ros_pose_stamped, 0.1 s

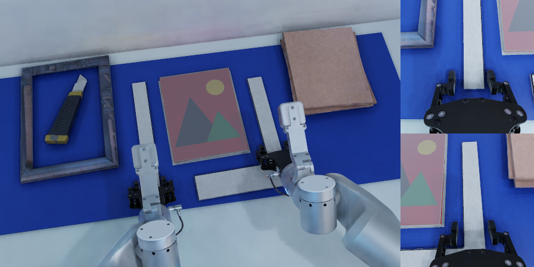R 548 -118 27, 74 7 -67, 10 -99 0, 47. L 492 143 22, 73 8 -68, 10 -99 -1, 47. Camera 88 77 1013, 46 -4 -89, -8 -100 0
right_pose: {position: {x: 0.5476, y: -0.1178, z: 0.0274}, orientation: {x: -0.914, y: -0.047, z: -0.403, w: 0.019}}
right_gripper: {position: 0.0469}
left_pose: {position: {x: 0.4917, y: 0.1432, z: 0.0221}, orientation: {x: -0.916, y: -0.045, z: -0.398, w: 0.024}}
left_gripper: {position: 0.0467}

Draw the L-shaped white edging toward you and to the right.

right_pose: {position: {x: 0.5406, y: -0.1233, z: 0.0510}, orientation: {x: -0.909, y: -0.055, z: -0.412, w: 0.022}}
right_gripper: {position: 0.0478}
left_pose: {position: {x: 0.4883, y: 0.1454, z: 0.0518}, orientation: {x: -0.913, y: -0.026, z: -0.407, w: 0.011}}
left_gripper: {position: 0.0477}
